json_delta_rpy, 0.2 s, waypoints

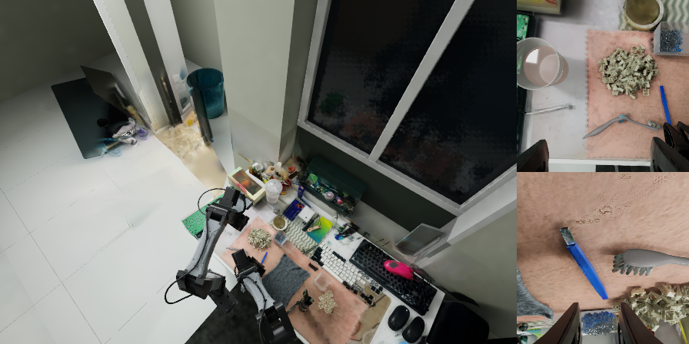R 213 176 45, 52 13 -84, -12 99 8, 26. L 247 326 272, 40 5 -91, 12 -99 0, 64. Camera -39 -81 1301, 41 42 -81, 71 -70 0

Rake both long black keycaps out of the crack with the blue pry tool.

{"right": {"position": {"x": -0.8, "y": -1.6, "z": -2.9}, "rotation": {"roll": -0.6, "pitch": -0.1, "yaw": 0.3}, "grip": 0.26}, "left": {"position": {"x": 5.5, "y": 0.9, "z": 5.7}, "rotation": {"roll": -0.4, "pitch": -1.6, "yaw": 0.5}, "grip": 0.64}}
